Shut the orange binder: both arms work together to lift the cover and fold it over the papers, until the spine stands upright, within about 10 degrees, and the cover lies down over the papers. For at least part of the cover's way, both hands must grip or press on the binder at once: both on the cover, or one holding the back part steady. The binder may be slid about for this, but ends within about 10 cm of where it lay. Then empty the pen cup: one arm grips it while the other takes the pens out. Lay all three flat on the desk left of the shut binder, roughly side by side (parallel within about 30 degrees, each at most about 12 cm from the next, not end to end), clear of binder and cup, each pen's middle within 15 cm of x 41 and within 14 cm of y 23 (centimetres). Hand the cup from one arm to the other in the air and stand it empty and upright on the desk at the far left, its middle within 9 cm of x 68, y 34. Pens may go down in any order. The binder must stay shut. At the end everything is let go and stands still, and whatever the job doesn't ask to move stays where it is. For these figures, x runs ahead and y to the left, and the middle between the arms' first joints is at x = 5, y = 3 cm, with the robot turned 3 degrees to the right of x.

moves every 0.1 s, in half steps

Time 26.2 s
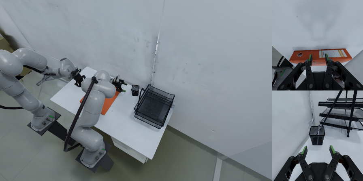C554 R478787468590542488487498401087e438680388 L363788474530594485545500589054e297646414

R518524514503512487500 L516570512502506499500
R515514509501508489500 L520550511502508499500
R511504503502506491500 L524540512501508498500
R510498499500504492500 L529530515503506495500
R509492496500504492500 L529528517503506495500
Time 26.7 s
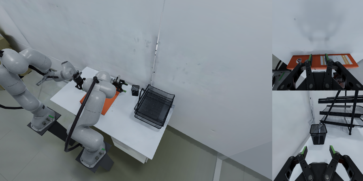C554 R479790470590540486484500401087e438685391 L362797473530594484545501589054e302648419

R509490496498504492500 L529528517503506497500
R509492496498502492500 L529528517503508497500
R507494496498502494500 L529526517503508497500
R503498497 L529526517503508497500
L527526518503506497500
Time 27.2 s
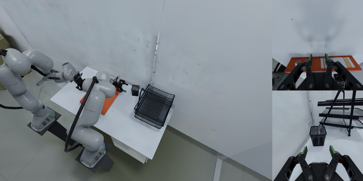C554 R480789469591537484483500401087e437685391 L363801473529594485545500589054e304650422

L527520518503506495500
L527514518501506496500
L527510518501506496500
L525506518503506497500
L525506518503506497500
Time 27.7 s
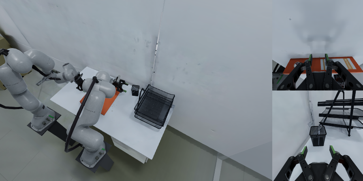C554 R480789469591537484483500401087e437685392 L363802473529594485545500589054e305651423

L525506516501506498500
L522506515501506498500
L515508511
L507506504
hold
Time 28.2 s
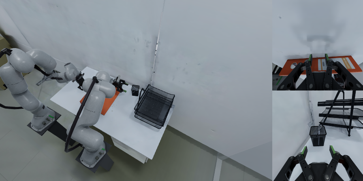C554 R480789469591537484483500401087e437685392 L366803475530594485548499588054e307652425

hold
L498494499
L498494499
L498494499
L498494499
L498494499
L498494499
L498494499
L498494499
L497494497
L497496497
L497498495
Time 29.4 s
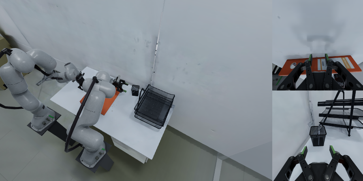C554 R480789469591537484483500401087e437685392 L367803476530594485548498588054e307652425

L497500495
L495500495
L497500495
L497500495
L497498497
hold
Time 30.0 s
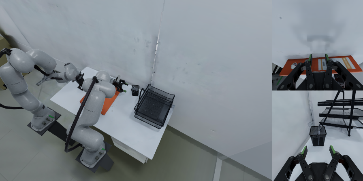C554 R480789469591537484483500401087e437685392 L366803475530594485548499588054e307652425

hold
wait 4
R512506499 L518502491
R524510496 L537504482
R534514495 L554504476
R542520493 L565506473
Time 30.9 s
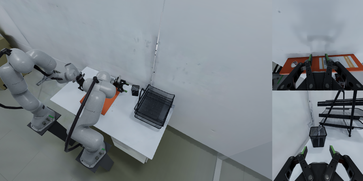C554 R483790469591537484483500402087e438685391 L369802472530594484549500587054e307652424

R540522494 L565506479
R535522493500496500500 L562506486
R530520494 L567510487
R525518493 L575512485
R521516494 L586514480
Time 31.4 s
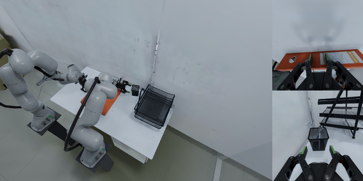C554 R489792468592537485483500401087e440686391 L377801467530594483548500588054e309652422

R521516494 L595518475
R521516494 L601520474
R521516494 L601524474
R523516494 L597526475
R525518493 L593526478
